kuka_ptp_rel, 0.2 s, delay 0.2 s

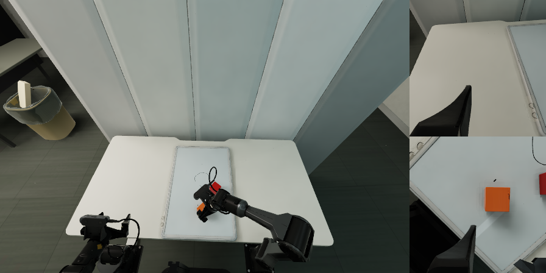R joints 54 84 -51 -6 47 13, 186 -76 162, 18 16 -97, 68 -73 0, 99. L joints -1 3 -30 0 62 3, 113 304 288, 84 1 -55, -4 -100 -8, 100. Camera -74 -52 1000, 65 0 -76, -1 -100 0

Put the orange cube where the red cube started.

R: PTP_REL {A1 0.00, A2 0.06, A3 -0.11, A4 0.00, A5 0.05, A6 0.01}
R: GRIP(99.5)
